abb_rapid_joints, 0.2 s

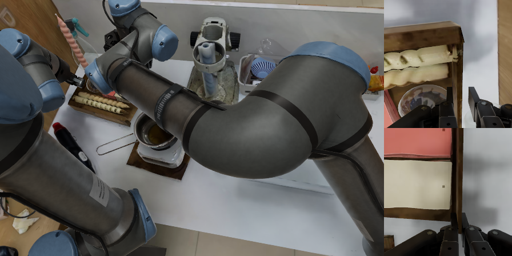R joints -35 -141 -57 -68 93 -27, 570 300 50, 0 9 -100, 99 -15 -1, 5. L joints -49 -102 -125 -25 82 -126, 513 529 69, 32 9 -94, 22 96 17, 21. Camera 74 -14 753, 42 16 -89, 17 -98 -9
T_ROB_R: MoveAbsJ [-34.7,-141.0,-56.8,-67.8,92.7,-26.7], vmax, fine, tool0;
T_ROB_R: g_MoveTo 5.3;
T_ROB_L: MoveAbsJ [-48.5,-102.3,-125.2,-25.0,81.9,-126.3], vmax, fine, tool0;
T_ROB_L: g_MoveTo 20.6;

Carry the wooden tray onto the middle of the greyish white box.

T_ROB_R: g_MoveTo 0.0;
T_ROB_L: MoveAbsJ [-48.6,-102.8,-125.1,-24.8,82.0,-126.4], vmax, fine, tool0;
T_ROB_L: g_MoveTo 20.0;
